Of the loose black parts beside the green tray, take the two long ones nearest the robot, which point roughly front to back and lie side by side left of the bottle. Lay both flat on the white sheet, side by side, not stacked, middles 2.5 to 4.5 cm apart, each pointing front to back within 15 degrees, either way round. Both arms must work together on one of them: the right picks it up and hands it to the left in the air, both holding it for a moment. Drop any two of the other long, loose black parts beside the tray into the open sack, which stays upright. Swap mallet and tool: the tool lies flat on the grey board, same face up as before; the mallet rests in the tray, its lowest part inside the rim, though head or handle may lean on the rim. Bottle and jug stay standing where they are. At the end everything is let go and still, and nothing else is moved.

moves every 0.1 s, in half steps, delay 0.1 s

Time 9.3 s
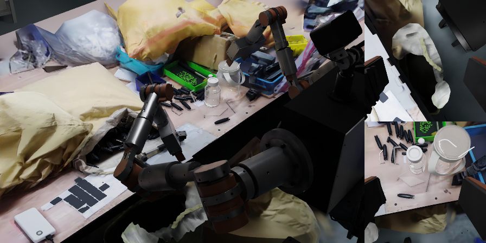C537 R558779727471586542582500557072e615780670 L499805608537592508521500402072e461756528 E500543

B519501502
B519501502
B519501502
B519501503
B519501503
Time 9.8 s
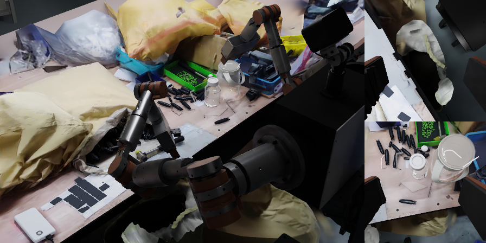C537 R553779731471586542582500558072e609780674 L494805611537592508521500402072e457756531 E500543

B519501502
B519501502
B519501502
B519501502
B519501502
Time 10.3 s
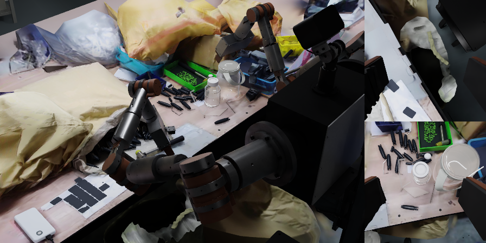C537 R547779734471586542581500558072e604780678 L489805615537592509522500402072e452756534 E500543

B519501502
B519501503
B519501503
B519501503
B519501502
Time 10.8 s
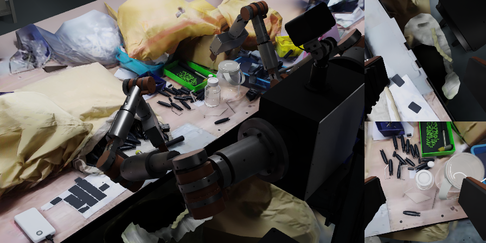C537 R542779738471586542581500558072e599780682 L484805618537592509522500403072e448756538 E500543

B519501502
B519501502
B519501502
B519501502
B519501502
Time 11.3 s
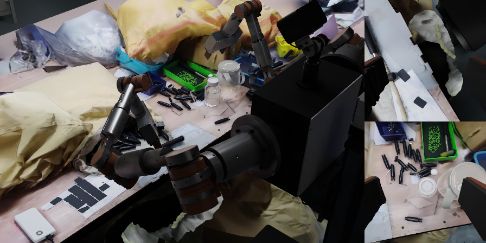C537 R536779742470586541581500559072e594780686 L480805622537592509523500403072e443756541 E500543

B519501502
B519501503
B519501503
B519501502
B519501502
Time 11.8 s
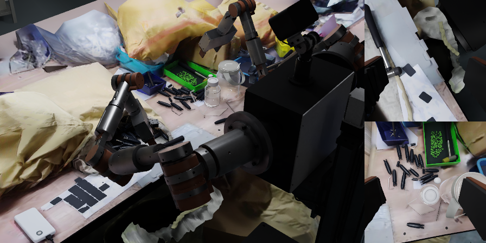C537 R531779746470586541581500559072e588780690 L475805625537592509523500403072e438756544 E500543

B519501502
B519501502
B519501503
B519501503
B519501503
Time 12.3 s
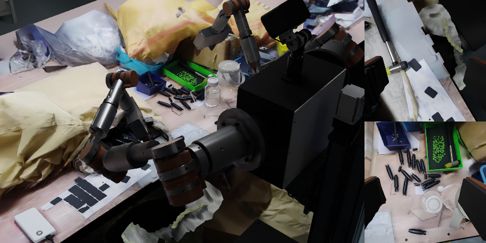C537 R525779749470586541580500560072e583780694 L470805628537592509524500403072e434756547 E500543

B519501502
B519501502
B519501502
B519501502
B519501502
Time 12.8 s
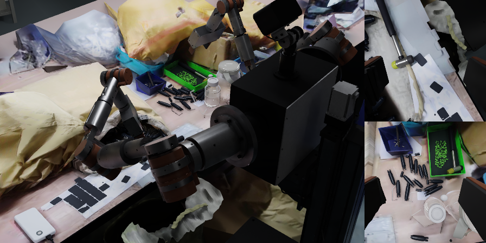C537 R519779753470586541580500560072e578780698 L465805632537592509524500403072e429756550 E500543

B519501503
B514501502
B509501501
hold
hold
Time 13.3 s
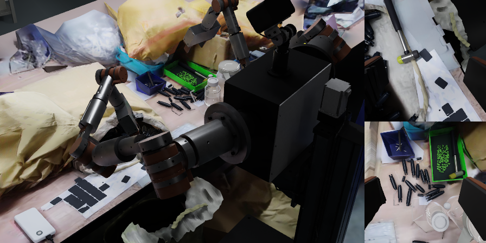C537 R515779756470586541580500560072e573780701 L460805634537592510524500403072e426756553 E500544

hold
hold
E500572
E500572
E500528
hold
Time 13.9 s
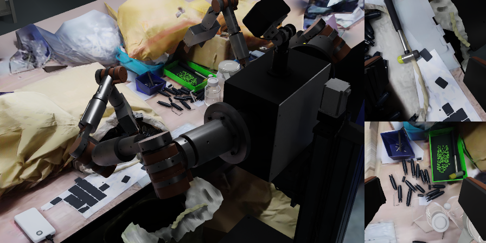C537 R515779756470586541580500560072e573780701 L460805635537592510524500403072e426756553 E500557

hold
R507510520497498500460 L504520517498488501460
R514520544496498498460 L509540535498476501460
R524534569497498497481 L516566552497466503478
R530544585497496497500 L518582564497456503500
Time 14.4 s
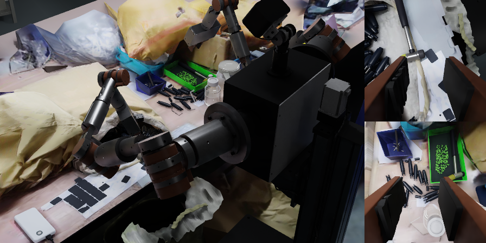C537 R516782762469587539579500562032e575779704 L460811640534593514538500407031e428758554 E500557

R536550595495496497500 L523582552498468501500
R536550598493498495500 L523578536498482501500
R533554595496498495500 L518558521498492501500
R531560589496496495500 L515538508e529520507
R525580573495498497500 L508520504e518516503
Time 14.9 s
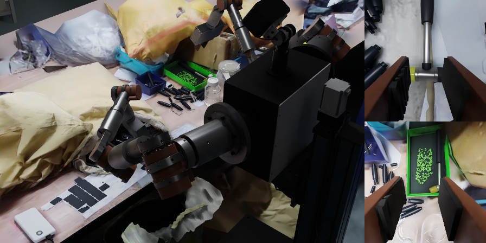C537 R524796787471589534576500565032e583779713 L465830650528594519556500417029e439765559 E500557

R517592557496498498500 L506506500
R507606530
R499608511
R491598508
R486582512
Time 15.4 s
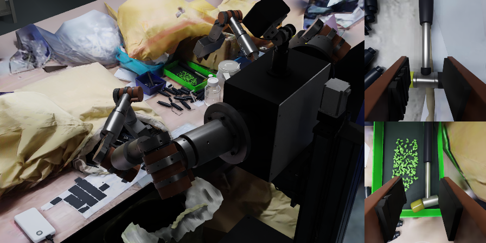C537 R527821798472590533575500566032e588781715 L466832650529594519556499417029e441767559 E500557

R489556512
R491536508
R494516505
hold
hold
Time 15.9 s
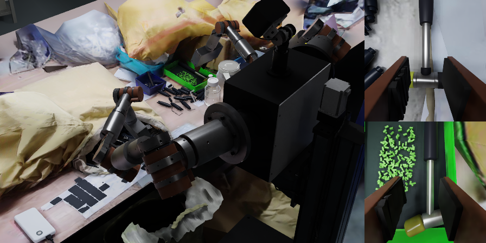C537 R524833801472591532575500566032e587780714 L466832650529594519556499417029e441767559 E500557

hold
R493520511500500500491 L510522505500496500500
R490540522500500500491 L520542512500494500500
R488540520 L522544510
R489538518 L521540509500496500500
R490530513 L515532505
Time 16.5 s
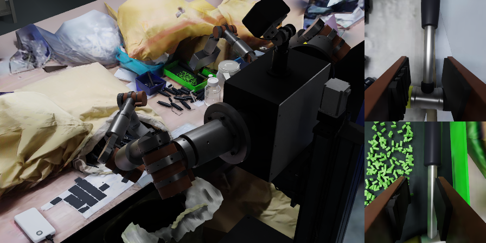C537 R521840804472590532575500566023e585777716 L469839653528594520559500419029e445769561 E500557

R492522509 L510524502
R498510507500500500477 L504512502499500498471
R500504497500500500477 L501502502500500500471
R500500500500500500504 L500500500500500500490 B500500500
R500500500500500500506 L500500500500500500490
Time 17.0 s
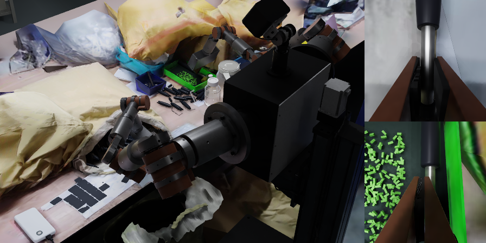C537 R521841808471589534575500566000e584774718 L471843654528594520559500420011e447770561 E500557

R498518486496498498506 L498498501500500500490
R498504494
hold
hold
hold
R506488495500500500521
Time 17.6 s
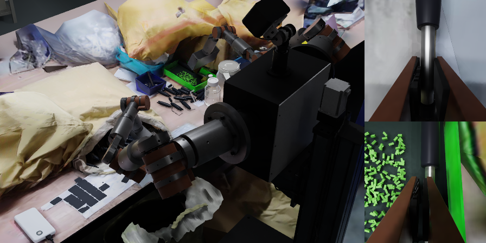C537 R521841808471589534575500566003e584774718 L471843653528594520559500419011e447770562 E500557

R511474491500500500521
R515470493499498498500
R516462494499496498500
R506484500
R498512507
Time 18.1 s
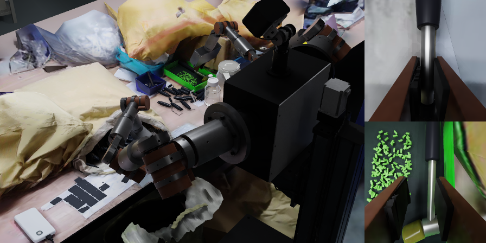C537 R523835805471590532574500567024e586777717 L471843653528594520559500419011e447770561 E500557

R497510503
hold
hold
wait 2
R501508504502502499500
R499516508500506500500
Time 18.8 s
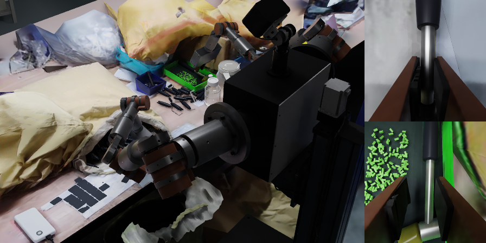C537 R523837806472590532574500567024e586776718 L471843653528594520559500419011e447770562 E500557

R497518508
R495518507
R494516505
R494516505
R495518504
